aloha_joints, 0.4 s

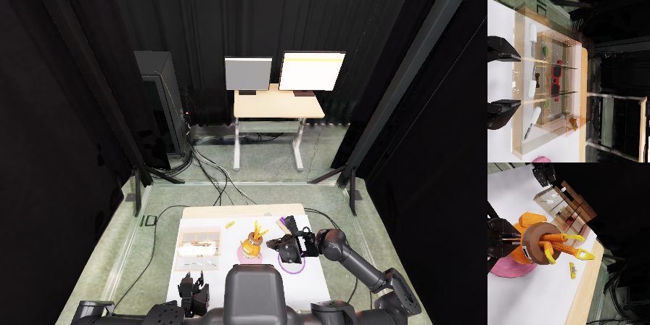R joints -17 -70 23 -130 -101 51 -2, 358 -119 206, 27 75 -61, 68 -59 -43, 0. L joints -51 82 -132 -142 44 -27 74, 264 240 93, 88 2 -47, 2 -100 0, 50. Camera -42 38 1211, 68 -4 -73, -3 -100 2
[-0.883, 1.426, -2.301, -2.484, 0.775, -0.475, 1.286, 0.48, -0.298, -1.218, 0.394, -2.270, -1.762, 0.895, -0.033, 0.00]

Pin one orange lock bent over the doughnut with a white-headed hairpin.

[-0.900, 1.501, -2.304, -2.574, 0.763, -0.420, 1.271, 0.48, -0.298, -1.218, 0.394, -2.270, -1.762, 0.895, -0.033, 0.00]
